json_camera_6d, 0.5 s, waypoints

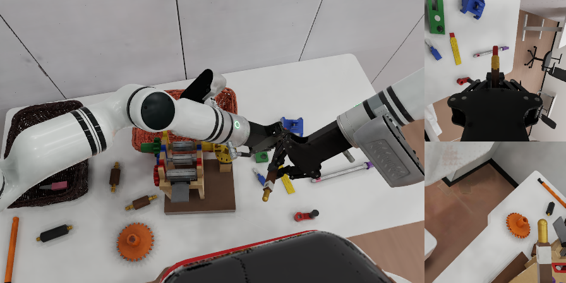R 119 50 528, -66 48 58, -67 -72 -18, 12. L 145 2 614, 72 15 68, 65 -49 -58, 12. Camera 792, 0 -45 -89
{"right": {"position": [0.119, 0.050, 0.528], "rotation": [-0.334, 0.508, -0.794, -0.674, -0.718, -0.176], "gripper": 0.012}, "left": {"position": [0.145, 0.002, 0.614], "rotation": [-0.240, -0.860, 0.450, 0.650, -0.486, -0.584], "gripper": 0.012}}

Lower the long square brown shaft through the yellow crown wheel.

{"right": {"position": [0.120, 0.049, 0.527], "rotation": [-0.335, 0.510, -0.793, -0.673, -0.718, -0.178], "gripper": 0.023}, "left": {"position": [0.145, 0.001, 0.614], "rotation": [-0.244, -0.861, 0.446, 0.650, -0.487, -0.583], "gripper": 0.000}}
